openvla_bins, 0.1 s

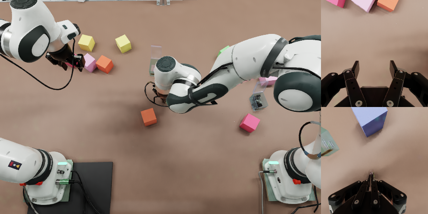R 20 -32 1102, 0 35 94, 81 55 -20, 6. L -366 -161 914, 1 35 94, 99 10 -5, 63. Camera 1036, -1 -35 -94

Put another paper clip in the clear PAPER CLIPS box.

128 127 126 128 129 128 1 128 128 128 128 128 128 179
